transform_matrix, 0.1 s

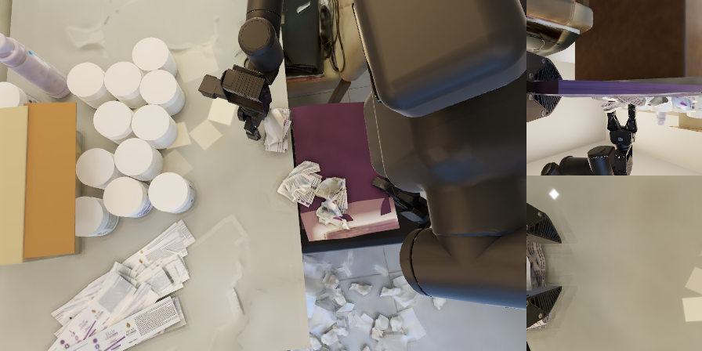R 234 -129 20, -12 6 -99, -45 -89 0, 51. L -88 60 -11, 78 -62 0, 0 0 100, 10. Camera 249 165 880, -1 -17 -99, -100 7 0
right matrix: 0.884 -0.453 -0.117 0.234 -0.450 -0.891 0.057 -0.129 -0.130 0.002 -0.991 0.020; gripper: 0.051
left matrix: 0.625 0.000 0.781 -0.088 0.781 0.000 -0.625 0.060 0.000 1.000 0.000 -0.011; gripper: 0.010

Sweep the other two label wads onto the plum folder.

right matrix: 0.938 -0.316 -0.141 0.204 -0.312 -0.949 0.049 -0.109 -0.149 -0.002 -0.989 0.021; gripper: 0.052
left matrix: 0.625 -0.001 0.781 -0.088 0.781 -0.001 -0.625 0.060 0.001 1.000 0.000 -0.011; gripper: 0.000
